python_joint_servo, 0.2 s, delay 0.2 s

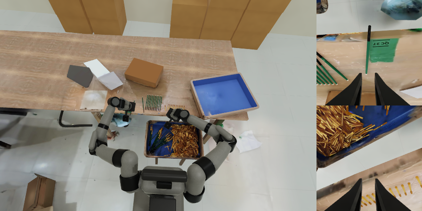R joints -65 41 -73 -102 -36 -2 -69, 474 -79 39, 25 -6 -97, 49 87 7, 17. L joints -32 47 -13 -100 -75 -76 -53, 524 253 68, 38 -2 -92, 9 100 1, 17. Camera -97 32 1214, 49 1 -87, 5 -100 2
right.servo_j([-1.139, 0.711, -1.267, -1.788, -0.622, -0.037, -1.209])
right.gripper.move(0.017)
left.servo_j([-0.560, 0.821, -0.226, -1.751, -1.301, -1.332, -0.924])
left.gripper.move(0.017)

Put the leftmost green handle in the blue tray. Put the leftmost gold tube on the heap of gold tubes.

right.servo_j([-1.136, 0.501, -1.179, -1.497, -0.791, -0.416, -1.129])
left.servo_j([-0.626, 0.720, -0.300, -1.613, -1.597, -1.342, -0.666])
left.gripper.move(0.018)
